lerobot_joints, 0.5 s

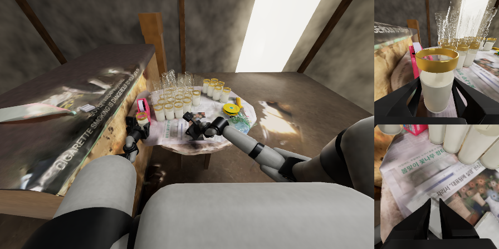R joints -16 22 -42 -106 14 48 -14, 528 56 21, 42 57 -70, 82 -57 2, 18. L joints 25 25 17 -116 22 3 -21, 553 308 77, 98 -20 -7, -20 -98 0, 58. Torso joints 534. Base. Camera 64 59 557, 70 0 -71, -1 -100 -1
{"right_j1.pos": -16.1, "right_j2.pos": 22.2, "right_j3.pos": -41.9, "right_j4.pos": -105.7, "right_j5.pos": 14.2, "right_j6.pos": 47.9, "right_j7.pos": -14.3, "right_grip.pos": 20, "left_j1.pos": 24.7, "left_j2.pos": 25.4, "left_j3.pos": 17.2, "left_j4.pos": -115.8, "left_j5.pos": 22.2, "left_j6.pos": 3.1, "left_j7.pos": -21.3, "left_grip.pos": 64, "t1.pos": 533.8, "forward.pos": 0.0, "left.pos": 0.0, "turn_left.pos": 0.0}

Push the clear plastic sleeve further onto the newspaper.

{"right_j1.pos": -15.9, "right_j2.pos": 19.1, "right_j3.pos": -42.1, "right_j4.pos": -101.0, "right_j5.pos": 12.0, "right_j6.pos": 43.7, "right_j7.pos": -15.3, "right_grip.pos": 21, "left_j1.pos": 24.7, "left_j2.pos": 25.4, "left_j3.pos": 17.2, "left_j4.pos": -115.8, "left_j5.pos": 22.2, "left_j6.pos": 3.1, "left_j7.pos": -21.3, "left_grip.pos": 52, "t1.pos": 533.8, "forward.pos": 0.0, "left.pos": 0.0, "turn_left.pos": -0.1}
